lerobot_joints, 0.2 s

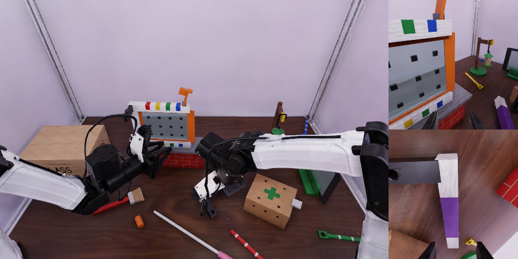R joints 55 106 78 -44 19 -69, 278 -93 92, 44 6 -90, 76 51 40, 43. L joints -45 95 33 61 -1 0, 323 85 194, 72 -69 -2, -69 -72 0, 34. Camera -158 -20 663, 77 2 -64, 2 -100 -1
{"right_j1.pos": 55.5, "right_j2.pos": 106.4, "right_j3.pos": 78.0, "right_j4.pos": -43.7, "right_j5.pos": 18.6, "right_j6.pos": -69.3, "right_grip.pos": 46, "left_j1.pos": -44.6, "left_j2.pos": 94.6, "left_j3.pos": 32.6, "left_j4.pos": 60.8, "left_j5.pos": -0.6, "left_j6.pos": 0.1, "left_grip.pos": 36}

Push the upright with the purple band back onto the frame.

{"right_j1.pos": 55.5, "right_j2.pos": 106.4, "right_j3.pos": 77.2, "right_j4.pos": -44.2, "right_j5.pos": 19.0, "right_j6.pos": -69.2, "right_grip.pos": 46, "left_j1.pos": -44.6, "left_j2.pos": 94.6, "left_j3.pos": 32.6, "left_j4.pos": 60.8, "left_j5.pos": -0.6, "left_j6.pos": 0.1, "left_grip.pos": 36}
